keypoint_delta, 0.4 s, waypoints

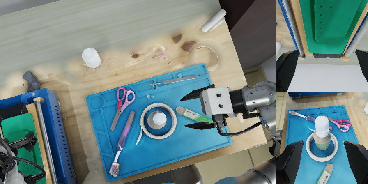R 113 606 70, -82 55 -13, -15 2 99, 55. L -274 600 3, -14 91 39, -94 0 -34, 79. Camera 760, 0 98 19, 100 0 0

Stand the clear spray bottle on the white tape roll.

done
